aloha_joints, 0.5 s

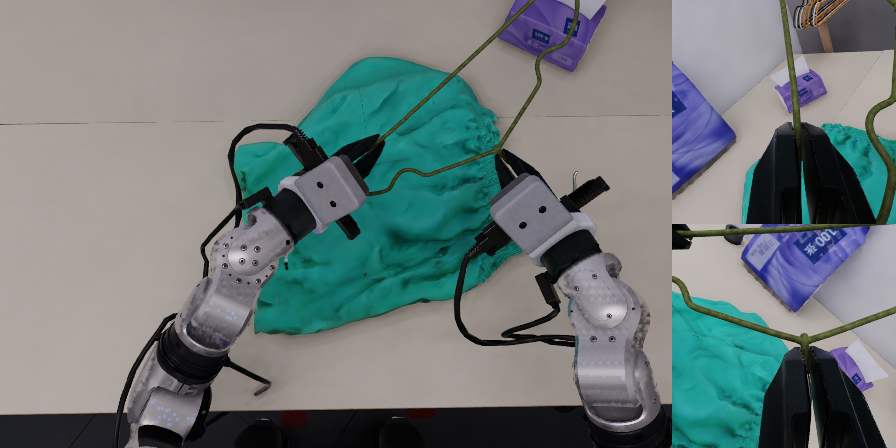R joints -49 -46 10 -16 16 51 31, 419 -114 255, 83 48 -28, 56 -66 50, 4. L joints -49 20 -13 -8 -4 43 -27, 425 17 239, 78 -61 -12, -61 -70 -37, 4. Camera 142 15 856, 30 4 -95, 14 -99 0
[-0.864, 0.343, -0.219, -0.132, -0.071, 0.753, -0.472, 0.05, -0.855, -0.795, 0.167, -0.275, 0.287, 0.889, 0.546, 0.05]

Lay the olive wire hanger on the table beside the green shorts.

[-0.863, 0.341, -0.221, -0.132, -0.069, 0.745, -0.470, 0.00, -0.854, -0.794, 0.167, -0.273, 0.286, 0.884, 0.551, 0.33]
